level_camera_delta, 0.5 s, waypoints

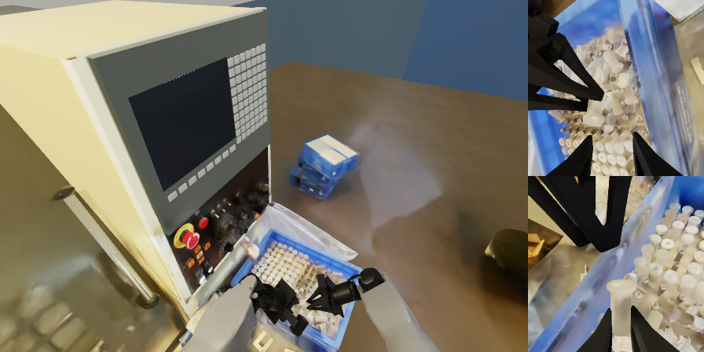R 125 854 365, -84 55 -5, -1 8 100, 14. L 68 819 347, 54 82 18, -62 53 -58, 31. Base. Camera 1049, -2 65 76, 100 3 0

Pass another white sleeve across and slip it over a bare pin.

R502498500501496505494 L517502511500500500501
